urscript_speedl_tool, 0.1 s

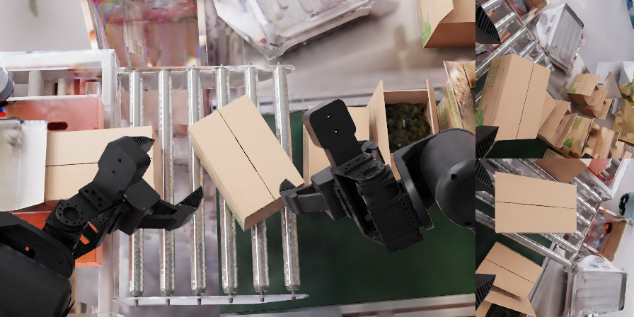R 111 957 257, -26 87 42, 85 0 52, 94. L -83 957 261, 56 63 55, 71 -1 -71, 94. Camera 1331, 0 96 27, 100 0 0

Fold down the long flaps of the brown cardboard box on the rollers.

speedl(in_tool([-0.001, 0.002, -0.005, 0.00, 0.00, 0.00]), a=5) # right
rq_move(1) # right
speedl(in_tool([-0.005, -0.003, -0.001, 0.00, 0.00, 0.00]), a=5) # left
rq_move(1) # left
